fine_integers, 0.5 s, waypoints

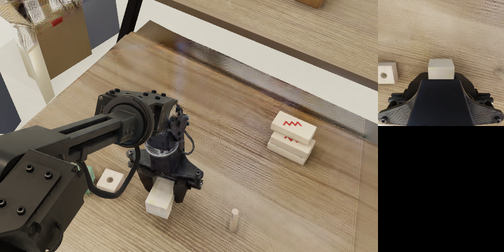R 259 51 46, 3 -1 -100, 22 -98 2, 31. Camera -4 -161 591, 52 35 -78, 55 -83 0
25907,5061,4611,31092,3476,396,3066

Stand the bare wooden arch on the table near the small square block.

26075,4372,3206,31178,2889,-56,0
